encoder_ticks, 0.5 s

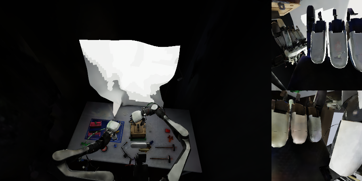R joints -7 -86 98 -110 69 27, 425 -21 160, -63 0 -77, 0 -100 0, 35, tips 44 101 69, 46 41 76, 26 76 6, 41 75 -7, 54 72 -21. L joints 42 -32 31 -39 -35 95, 374 164 153, -3 -65 -76, 96 -24 17, 94, tips 39 -131 70, 39 -9 76, 25 -71 7, 30 -78 -18, 50 -69 -22. Camera -42 23 1209, 64 -3 -77, -3 -100 1
1969,1070,3167,798,2838,2360,35,44,101,69,46,41,76,26,76,6,41,75,-7,54,72,-21,2520,1687,2401,1603,1645,3124,94,39,-131,70,39,-9,76,25,-71,7,30,-78,-18,50,-69,-22

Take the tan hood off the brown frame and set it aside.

1931,1059,3183,818,2828,2327,27,44,99,69,47,43,76,26,76,6,41,75,-7,54,72,-21,2520,1687,2401,1603,1645,3124,94,39,-131,70,39,-9,76,25,-71,7,30,-78,-18,50,-69,-22
